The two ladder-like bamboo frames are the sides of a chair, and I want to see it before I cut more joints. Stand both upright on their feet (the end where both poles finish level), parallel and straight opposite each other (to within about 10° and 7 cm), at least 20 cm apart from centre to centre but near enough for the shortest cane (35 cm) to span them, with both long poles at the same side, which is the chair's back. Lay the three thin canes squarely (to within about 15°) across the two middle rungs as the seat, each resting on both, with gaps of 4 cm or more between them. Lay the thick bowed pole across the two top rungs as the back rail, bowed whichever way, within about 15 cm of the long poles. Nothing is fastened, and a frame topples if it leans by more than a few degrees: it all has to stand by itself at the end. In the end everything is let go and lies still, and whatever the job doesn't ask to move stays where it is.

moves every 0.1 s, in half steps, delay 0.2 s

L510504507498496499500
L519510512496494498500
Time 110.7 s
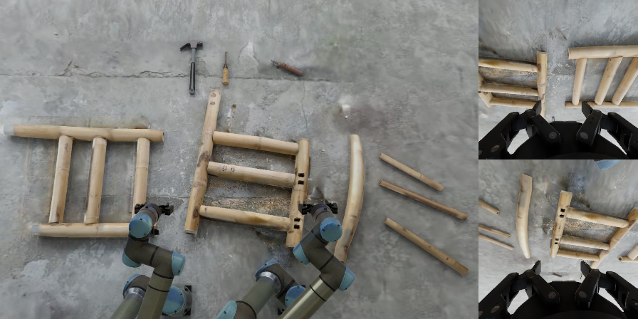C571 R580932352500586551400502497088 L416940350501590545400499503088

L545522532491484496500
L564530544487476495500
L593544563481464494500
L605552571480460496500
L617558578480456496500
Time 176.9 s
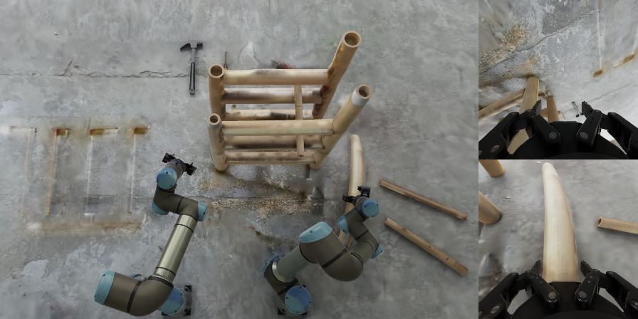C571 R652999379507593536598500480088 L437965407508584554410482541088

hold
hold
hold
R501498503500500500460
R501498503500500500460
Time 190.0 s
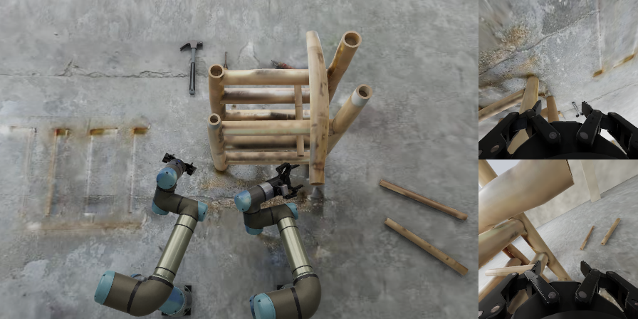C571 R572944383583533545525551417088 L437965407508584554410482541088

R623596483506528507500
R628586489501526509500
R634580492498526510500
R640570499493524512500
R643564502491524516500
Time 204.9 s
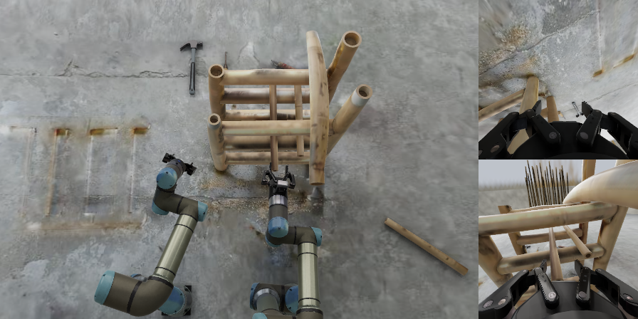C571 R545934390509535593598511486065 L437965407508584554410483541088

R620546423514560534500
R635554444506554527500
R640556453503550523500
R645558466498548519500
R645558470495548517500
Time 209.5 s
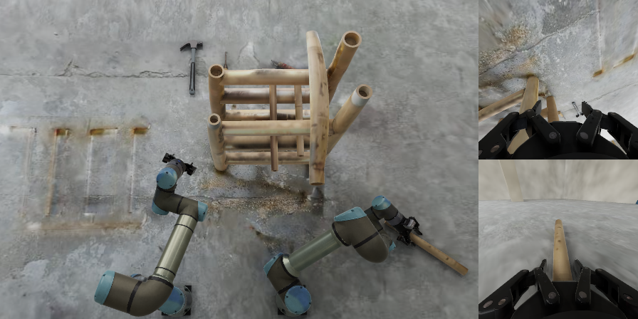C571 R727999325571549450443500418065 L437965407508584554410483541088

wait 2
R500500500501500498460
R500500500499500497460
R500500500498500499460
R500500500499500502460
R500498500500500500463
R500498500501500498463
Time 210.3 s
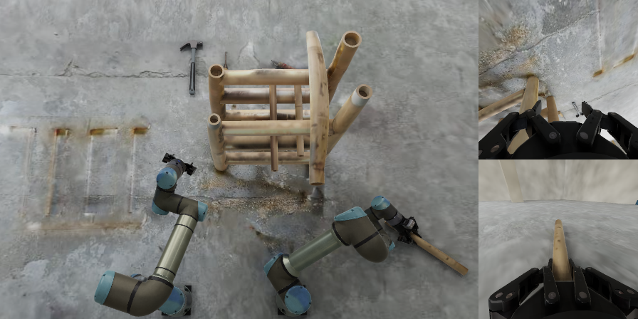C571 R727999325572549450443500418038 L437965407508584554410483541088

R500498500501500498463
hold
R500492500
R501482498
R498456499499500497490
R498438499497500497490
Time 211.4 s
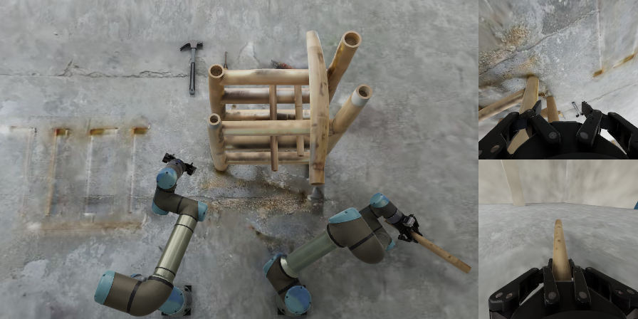C571 R721999326573547450444499417038 L437965407508584554410483541088

R359468514499484502490
R354466512501482503490
R353462509503482503490
R355458508506482502490
R355456508506482501490
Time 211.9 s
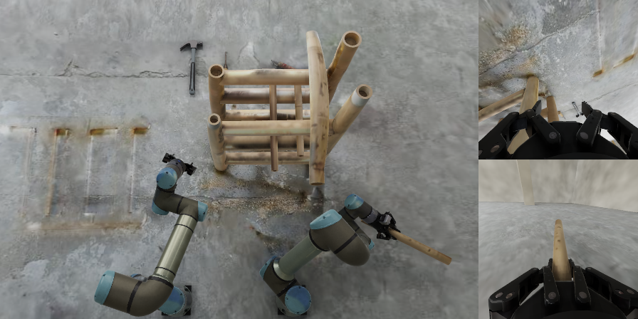C571 R690999329578548460456497410038 L437965407508584554410483541088

R358454507506480501490
R355456508506478501490
R355458508504474502490
R355460510504472502490
R356464513502468501490
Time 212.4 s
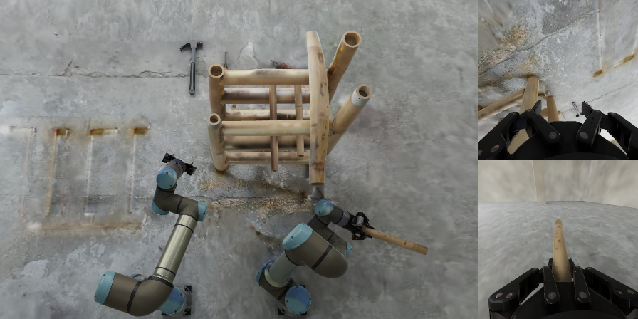C571 R656999330583550475471500404038 L437965407508584554410483541088

R352468515502466501490
R351472517501462503490
R351472519500458504490
R352472520500454504490
R353470518501452503490
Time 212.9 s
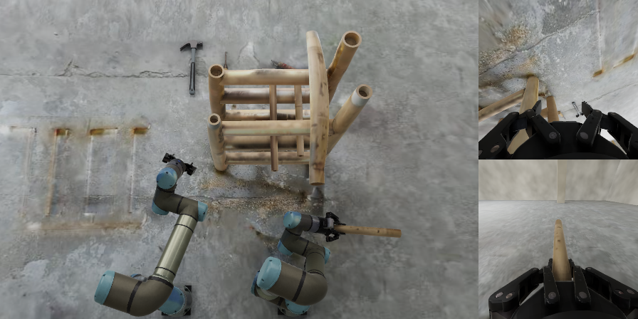C571 R622998333585552498498500400038 L437965407508584554410483541088

R355462514506452502490
R356456513507452503490
R360442508510450502490
R363434505511450500490
R371420497516452498490
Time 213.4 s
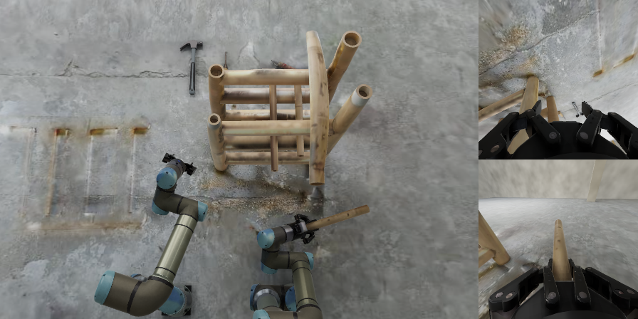C571 R589990337578554531535503407038 L437965407508584554410483541088

R374412494519454497490
R385402490521456496490
R390398488519458495490
R401398486519462495490
R409400485519466495490
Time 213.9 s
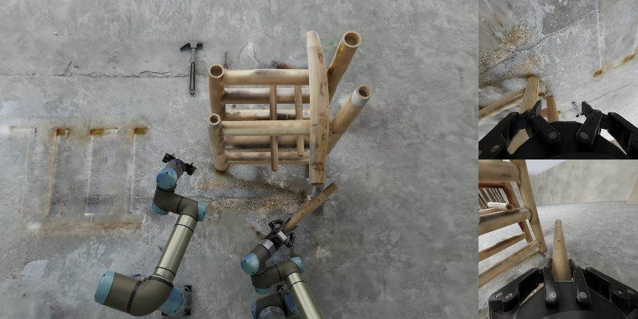C571 R559971336561546565568513427038 L437965407508584554410483541088

R421408486518470494490
R427412487516472494490
R431418488512470492490
R430418490511470489490
R431424494507468490490
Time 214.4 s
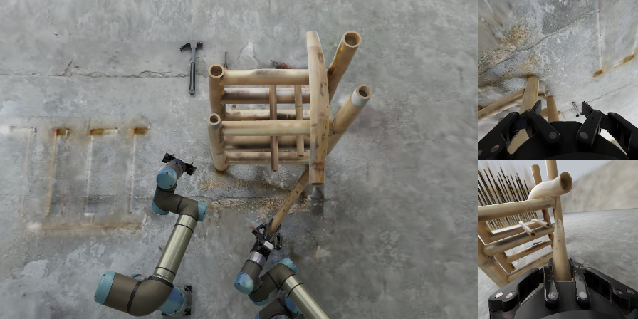C571 R540950333543534584585517450038 L437965407508584554410483541088

R429430498503466488490
R432450506494464489490
R436462512488462488490
R446486520481464490490
R450498525476466490490
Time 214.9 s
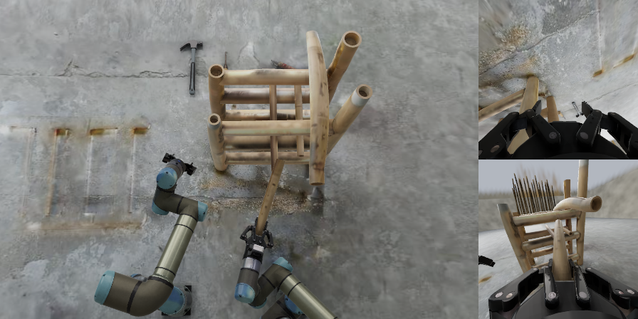C571 R524935333521530593596510475038 L437965407508584554410483541088

R461512525477472492490
R469512522479476493490
R482510516486484496490
R488504512490490498490
R496500505
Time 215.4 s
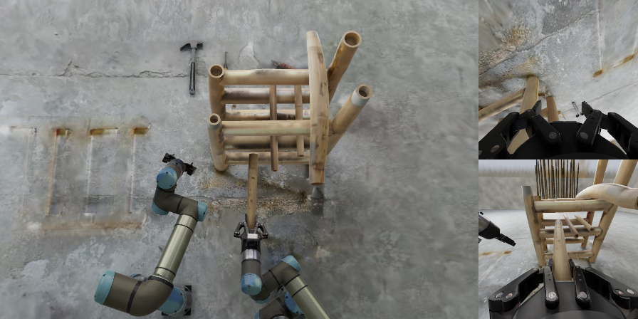C571 R514936338502546589600501498038 L437965407508584554410483541088

hold
R500496500
hold
hold
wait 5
R500502511
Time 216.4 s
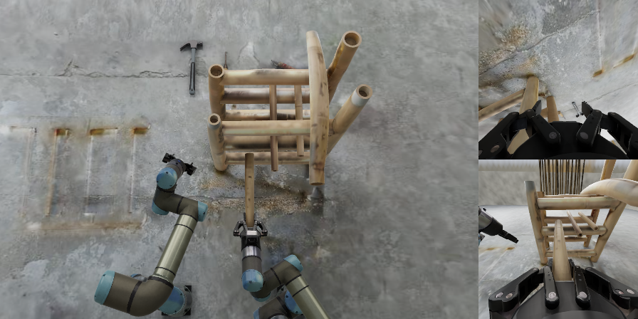C571 R513937339499548587600500501038 L437965407508584554410483541088

R500504522
R499508549503500499490
R496512570
R495516598504500500490
R497516610506500501490
R497514618506500501490
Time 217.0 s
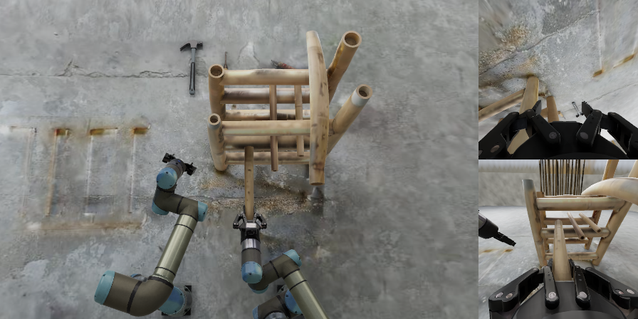C571 R512938349499547588600500501038 L437965407508584554410483541088

R499512619506500501490
R499508619
R500506617504500500490
R499502619504500500490
R499502619506500501490
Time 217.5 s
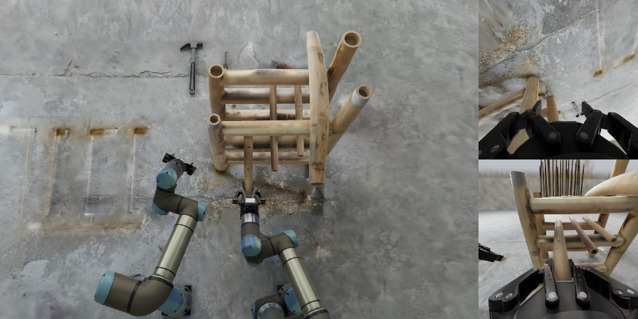C571 R512941376499543590600500501038 L437965407508584554410483541088

R502500618
R500500617504500500490
R501496616
R499496615
R501494611502500501490
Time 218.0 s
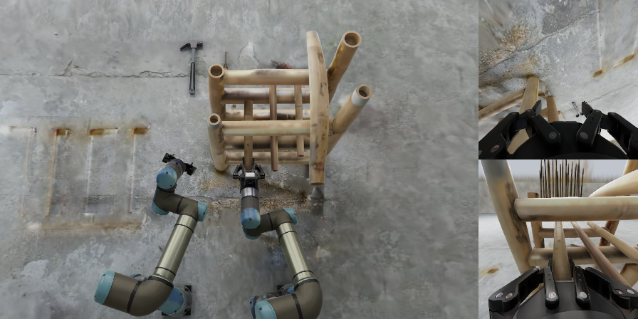C571 R512941403499539592600500501038 L437965407508584554410483541088

R500498607
R501502590
R500506576
R500514550496500500490
R500518535492500499490
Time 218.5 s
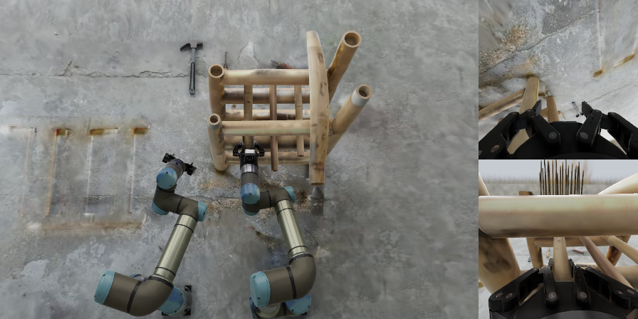C571 R512940427499538592600500501038 L437965407508584554410483541088

R501520513492500499490
R499518506494500499490
R500514500
R500512500
R500506500
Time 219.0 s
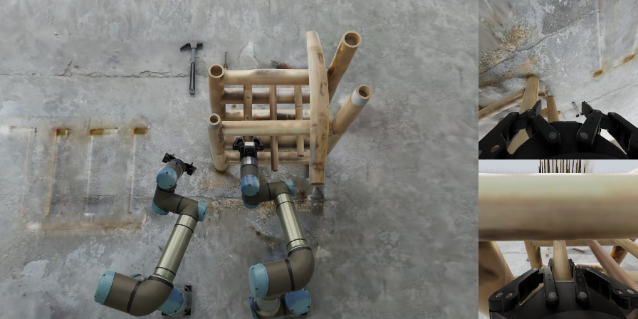C571 R512943433500542591600500501038 L437965407508584554410483541088

hold
hold
hold
R500502500500500500528
R501502503500500500528
R501502503500500500528
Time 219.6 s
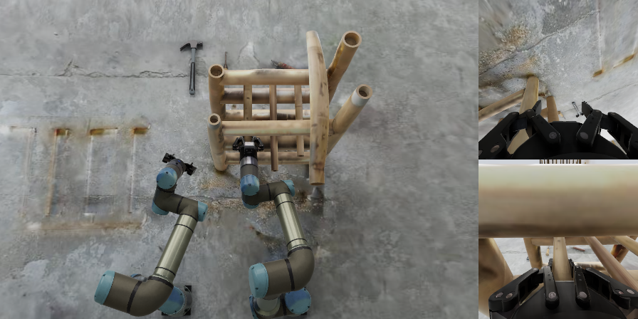C571 R511944433500542591600500501038 L437965407508584554410483541088

R501502503500500500521
R499498493500500500508
R500496485
R500492459
R501486442
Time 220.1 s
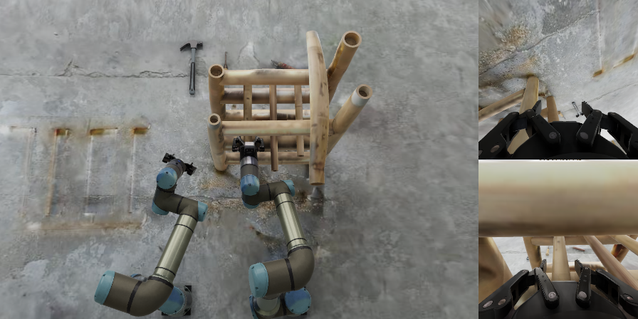C571 R512944433499542591600500501066 L437965407508584554410483541088

R499476410
R500468393
R500454378
R501444379
R501422400
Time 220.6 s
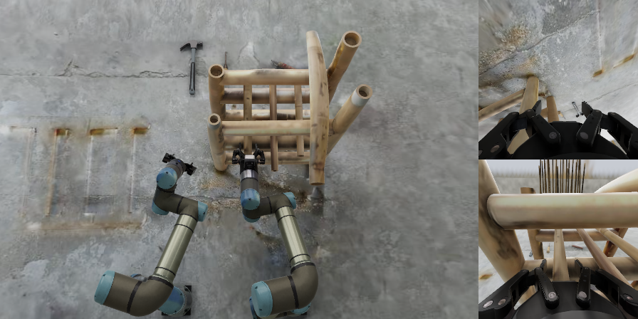C571 R512939415499543590600500501065 L437965407508584554410483541088

R501408422
R499400456
R500404474
R501428494
R500450496
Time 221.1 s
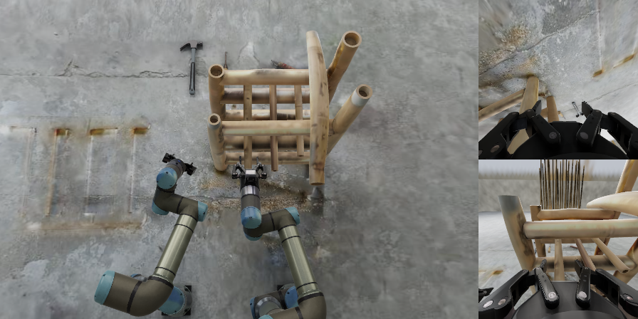C571 R512921396499543590600500501065 L437965407508584554410483541088

R498478499
R501488498
hold
hold
hold
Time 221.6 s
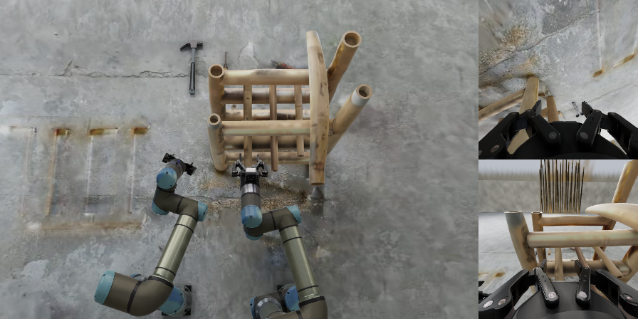C571 R512913396500543590600500501065 L437965407508584554410483541088

hold
hold
hold
hold
hold
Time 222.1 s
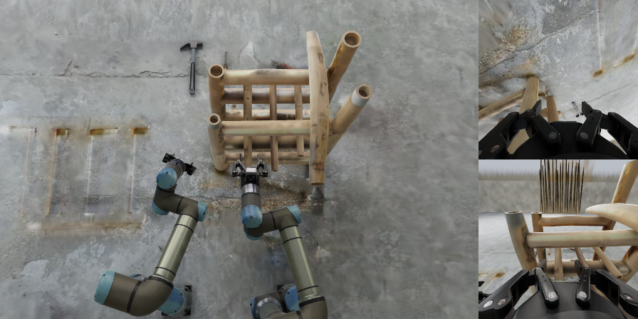C571 R512913396500542591600500501065 L437965407508584554410483541088

hold
hold
hold
hold
hold
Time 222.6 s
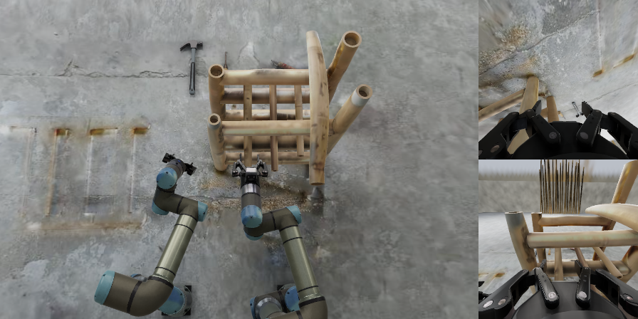C571 R512913396500542591600500501065 L437965407508584554410483541088

done
